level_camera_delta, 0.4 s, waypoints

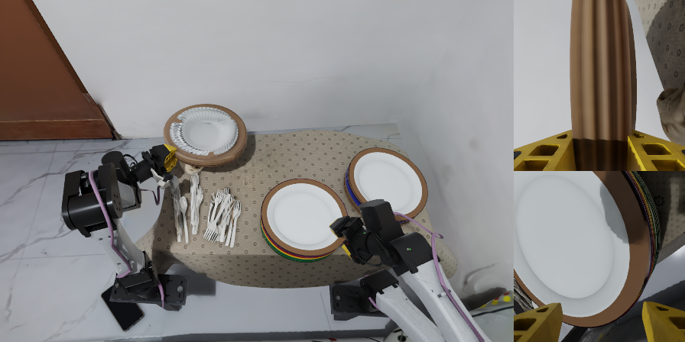R 248 830 285, -33 86 39, 57 51 -65, 54. L -242 826 553, 75 8 65, -4 100 -7, 29. Camera 965, 2 86 51, 100 -2 0

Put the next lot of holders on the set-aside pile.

R506509493496496501501 L500500500500500500471
